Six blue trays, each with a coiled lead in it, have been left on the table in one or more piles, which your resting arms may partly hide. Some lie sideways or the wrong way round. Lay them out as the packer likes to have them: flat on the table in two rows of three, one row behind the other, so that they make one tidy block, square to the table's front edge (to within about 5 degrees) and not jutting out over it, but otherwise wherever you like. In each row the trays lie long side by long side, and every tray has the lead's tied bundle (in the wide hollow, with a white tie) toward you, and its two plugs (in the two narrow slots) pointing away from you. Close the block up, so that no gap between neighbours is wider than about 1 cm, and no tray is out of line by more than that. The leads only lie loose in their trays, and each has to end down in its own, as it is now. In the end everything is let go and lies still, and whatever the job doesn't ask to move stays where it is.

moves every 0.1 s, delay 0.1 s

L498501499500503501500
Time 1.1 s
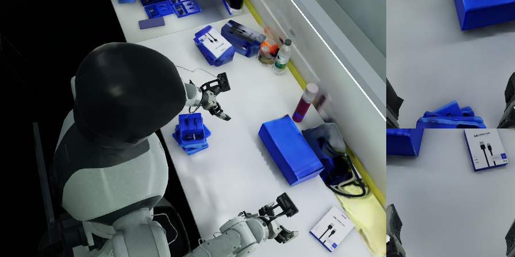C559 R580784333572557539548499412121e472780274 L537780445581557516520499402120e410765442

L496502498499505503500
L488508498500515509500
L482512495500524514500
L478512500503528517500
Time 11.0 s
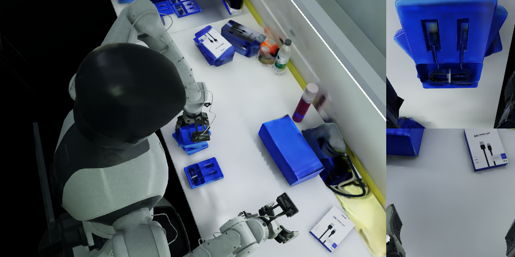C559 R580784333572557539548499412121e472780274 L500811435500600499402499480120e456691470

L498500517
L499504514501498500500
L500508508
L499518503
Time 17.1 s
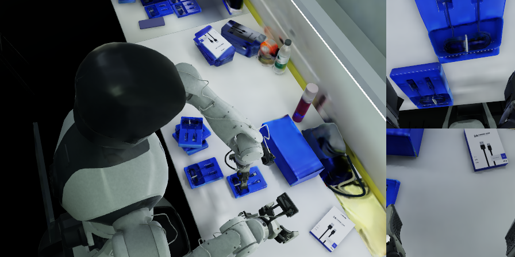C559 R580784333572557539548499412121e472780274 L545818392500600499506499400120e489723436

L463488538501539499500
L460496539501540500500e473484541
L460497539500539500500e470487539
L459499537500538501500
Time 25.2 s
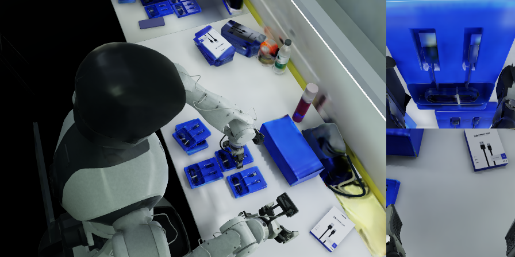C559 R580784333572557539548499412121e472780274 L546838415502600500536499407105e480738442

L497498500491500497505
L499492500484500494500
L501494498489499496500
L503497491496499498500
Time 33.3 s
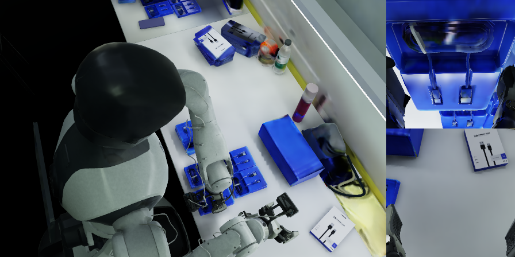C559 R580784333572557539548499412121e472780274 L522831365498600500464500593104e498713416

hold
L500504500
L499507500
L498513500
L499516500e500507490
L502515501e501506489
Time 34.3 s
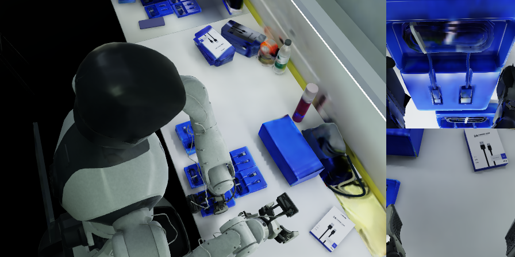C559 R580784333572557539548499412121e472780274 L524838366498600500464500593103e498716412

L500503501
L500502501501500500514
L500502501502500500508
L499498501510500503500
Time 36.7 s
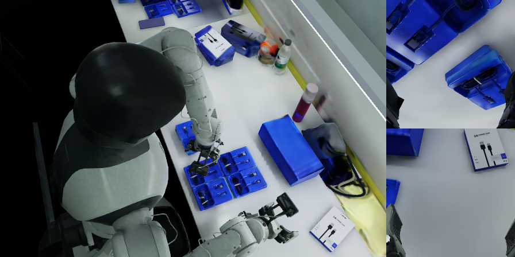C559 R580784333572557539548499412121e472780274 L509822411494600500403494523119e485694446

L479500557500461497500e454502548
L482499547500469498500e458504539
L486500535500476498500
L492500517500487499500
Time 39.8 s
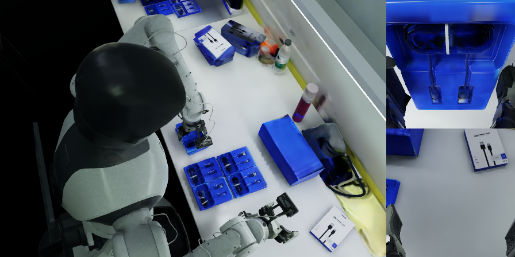C559 R580784333572557539548499412121e472780274 L500831438500600499407500464103e468700464

L522494501500523500490e508499494
L530497502501532500490e514502490
L536499501500536499490
L536500500500538500490
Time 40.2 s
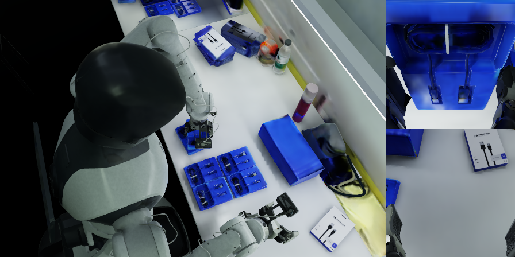C559 R580784333572557539548499412121e472780274 L510829438500600498400500509103e473699460

L536500502501538500490
L536500503501538500490
L535500504501538500490e518505480
L536500504501538499490e518506479
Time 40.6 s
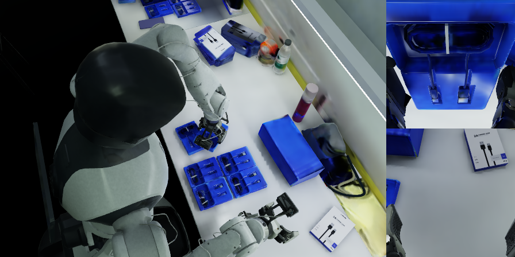C559 R580784333572557539548499412121e472780274 L525829438499600499422499563103e482700451

L534501502500536499490
L533501503501535500490
L523504504502523500490
L514505503501513499490
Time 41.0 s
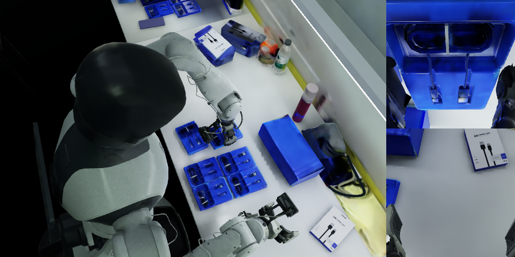C559 R580784333572557539548499412121e472780274 L537830439499600500459500591102e488703444

L504505502500506500490
L502503502
hold
hold
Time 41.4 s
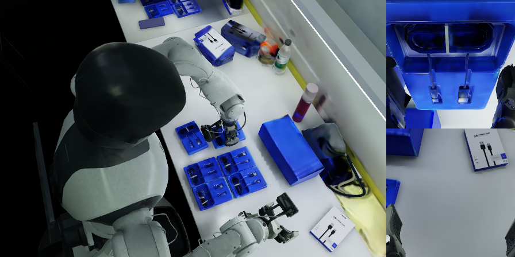C559 R580784333572557539548499412121e472780274 L538831439499600500464500593102e489705442

hold
hold
L500503501
L499507501
L498512500
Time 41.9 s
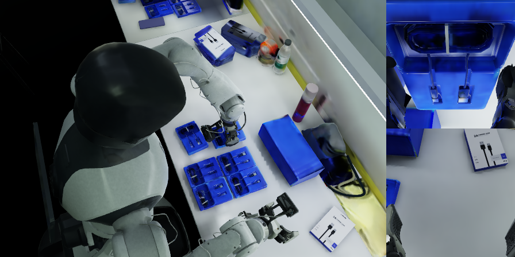C559 R580784333572557539548499412121e472780274 L538832439499600500464500593102e489706441

L499515500
L496513499
L493511498
L494506498
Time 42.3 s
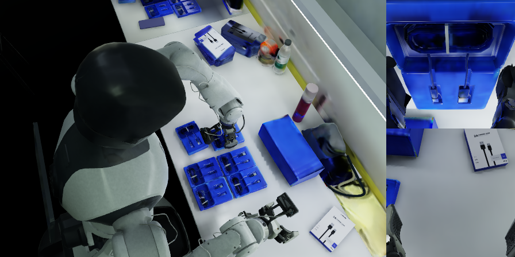C559 R580784333572557539548499412121e472780274 L537837438499600500464500593102e489709441

L495503499
L497502500
L497502500
L497501500499500500514
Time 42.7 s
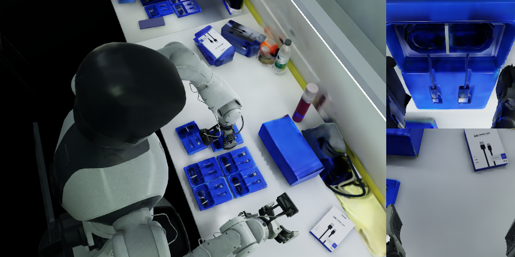C559 R580784333572557539548499412121e472780274 L537838438500600500464500593102e489710441

L497501500499500500509
L498497500491500498505
L501492500484500494500
L502493498489499495500
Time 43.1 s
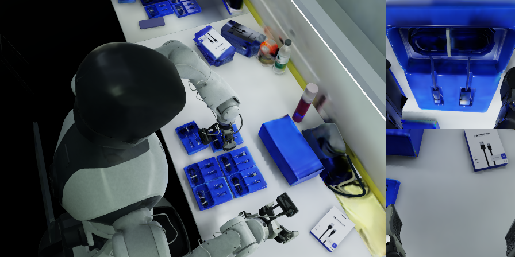C559 R580784333572557539548499412121e472780274 L536837438503599488465513593111e488709444

L505495490496499498500
L509496481
L510497481
L508498486
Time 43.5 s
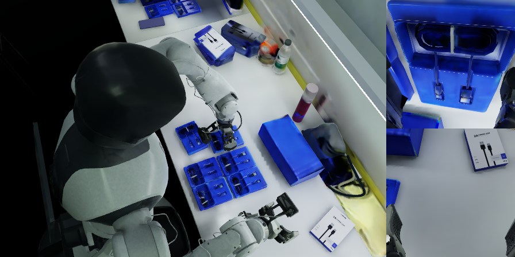C559 R580784333572557539548499412121e472780274 L537836434504599485464516592111e486709446

L505499492
L502495498
L502491498
L502479499500498499500
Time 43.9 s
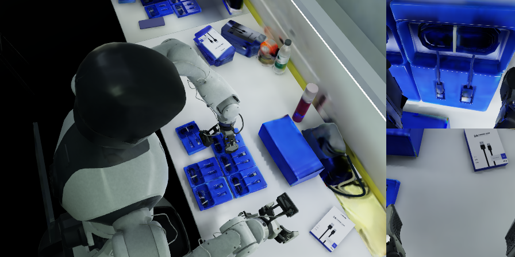C559 R580784333572557539548499412121e472780274 L538835431504599484465516592111e487707445

L501469500500497499500
L494475501500487499510
L486486502501477500510
L473494502502469502506
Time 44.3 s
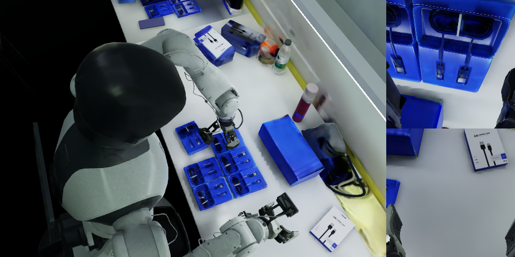C559 R580784333572557539548499412121e472780274 L534827432507599487447514584119e482701451

L470496501502464502500e473501530
L467497500502462503500e470508531
L467499498501462503500
L467499498500463503500
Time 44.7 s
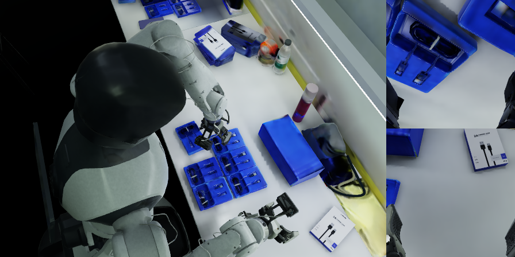C559 R580784333572557539548499412121e472780274 L523826434508600496413509549119e474701459

L467499501500462503500
L468499502499461503500
L468499501499462504500
L471499502499466504500
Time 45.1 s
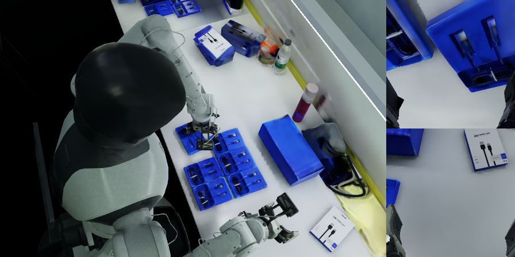C559 R580784333572557539548499412121e472780274 L509826435504600500400503493119e464704467

L475499502499469503500e474511514
L484499502499481501500e480510510
L492499499499491500500
L499498499500496500500
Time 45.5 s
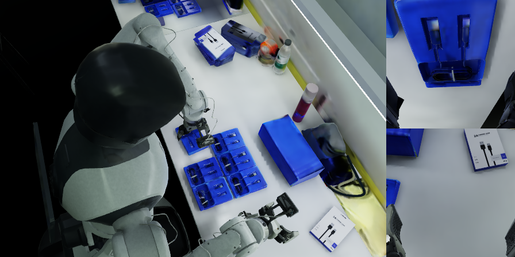C559 R580784333572557539548499412121e472780274 L500826436500600499409499458119e457707471

hold
L502499500
hold
L502499500
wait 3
L500505501
L500509503
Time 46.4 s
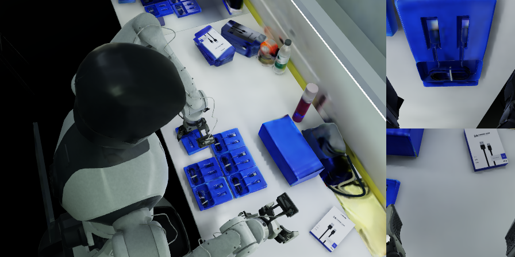C559 R580784333572557539548499412121e472780274 L500826436500600499410499456119e457707471

L499519505500498500500
L497527507
L495526506500498500500
L496521503
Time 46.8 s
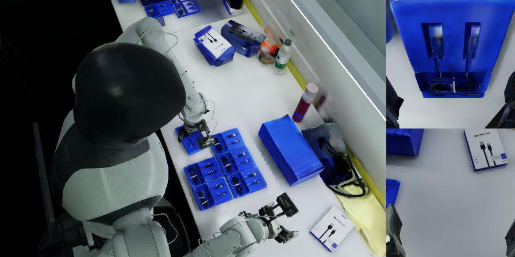C559 R580784333572557539548499412121e472780274 L501834438501600499411500454119e458711470

L498513501
L498507501
L498503501500500501473
L498501500500500501473
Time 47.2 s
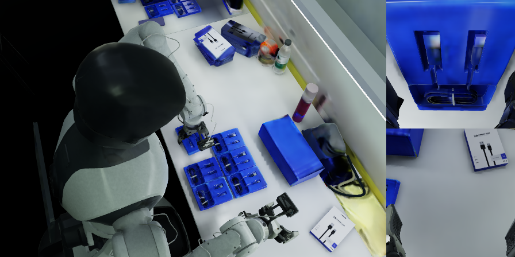C559 R580784333572557539548499412121e472780274 L500838438501600499412500453110e459714469

L499501500500501500482
L499501500500501500488
L498501500500500500489
L498501500500500500489
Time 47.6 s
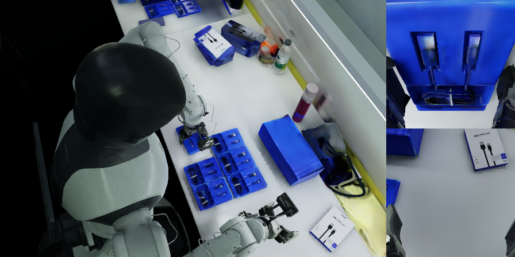C559 R580784333572557539548499412121e472780274 L500838438501600499411500454104e459714469

L498500500
L499499500
L499498500
L499497500
L500489501
L502481501
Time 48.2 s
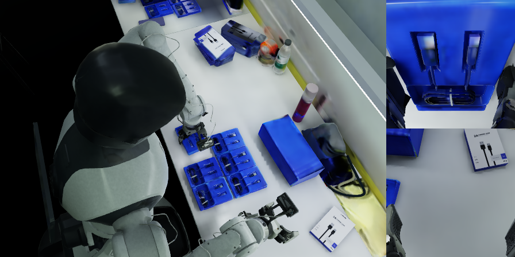C559 R580784333572557539548499412121e472780274 L499837438500600499411500454104e458713469

L503480499500494500490
L503483496500489500490e489498505
L505490492500477499490e490506504
L503496487499467498490
